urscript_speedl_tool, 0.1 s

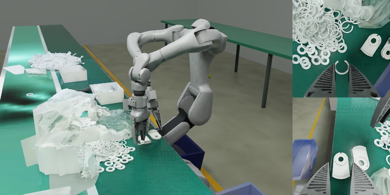R 44 769 1598, 19 82 -54, -94 -1 -35, 66. L -34 733 1398, 0 100 -1, 64 1 77, 41. Camera 810, 0 34 94, 100 0 0

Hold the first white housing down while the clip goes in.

speedl(in_tool([-0.044, -0.002, -0.006, 0.07, 0.67, 0.01]), a=5) # right
rq_move(102) # right
speedl(in_tool([0.000, 0.000, 0.000, 0.00, 0.00, 0.00]), a=5) # left
rq_move(194) # left
